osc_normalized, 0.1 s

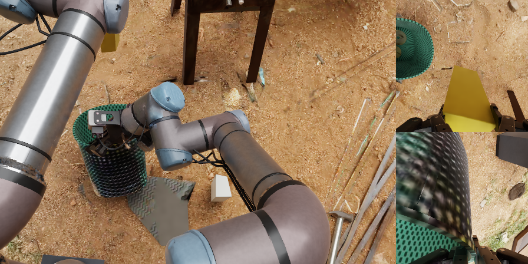R 369 250 301, -30 67 -68, -84 15 52, 11. L 660 231 504, 9 -25 -96, 96 29 2, 60. Camera 152 16 1307, 28 -5 -96, 9 -99 8

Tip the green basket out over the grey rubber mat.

[-0.030, -0.025, 0.000, -0.009, 0.036, -0.009, 1.00, 0.000, 0.000, 0.000, 0.000, 0.000, 0.000, 0.55]
